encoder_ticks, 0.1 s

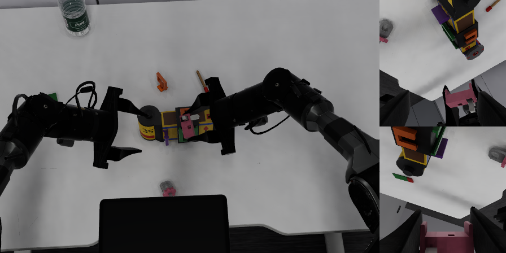R joints 27 99 -66 53 50 66, 297 -15 162, 10 69 -71, -94 -17 -29, 43. L joints -15 83 -52 -52 51 -52, 275 93 189, 18 -68 -71, 86 -23 45, 61. Camera -193 17 1144, 45 -2 -89, -5 -100 0
2357,3177,1302,2651,2614,2800,43,1877,2990,1452,1451,2628,1462,61

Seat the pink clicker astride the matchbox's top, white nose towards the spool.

2358,3182,1310,2666,2602,2812,32,1840,3005,1469,1341,2582,1407,58
